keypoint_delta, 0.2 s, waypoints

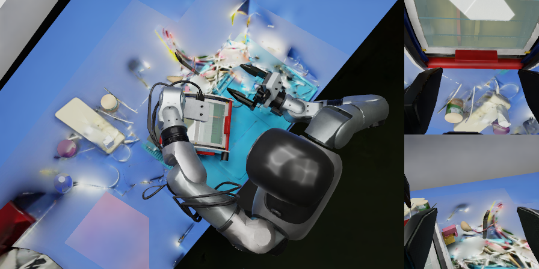R 92 1061 341, -87 -5 49, 47 19 86, 72. L -78 1083 243, -6 100 -2, -9 -2 -100, 70. Camera 1206, 0 98 18, 100 0 0

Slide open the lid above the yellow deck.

R500500500498499496502501504 L499516501499500497500500506
